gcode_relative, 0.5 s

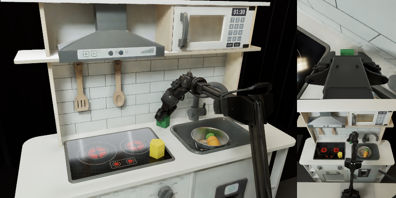R 461 -32 101, 44 23 -87, 46 -89 0, 43. Camera -192 341 462, 83 -40 -37, -43 -90 2

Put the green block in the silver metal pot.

G91 G1 X-2.5 Y-3.7 Z10.0 A-0.2 B-1.1 C-0.1 S0.0
